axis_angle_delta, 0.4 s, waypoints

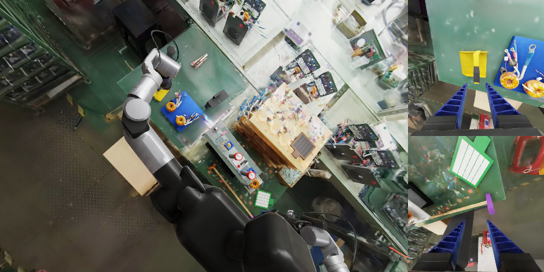R 170 -296 152, -21 16 -96, -45 -89 -6, 53. L 255 659 144, -2 18 -98, 18 -97 -18, 46. Camera 75 312 1058, 18 -4 -98, 71 -68 16

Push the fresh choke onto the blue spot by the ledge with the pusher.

right position: -2.3 -3.3 -1.1; rotation: -0.20 -0.09 0.98 21.5; gripper: 4.6
left gripper: 4.6
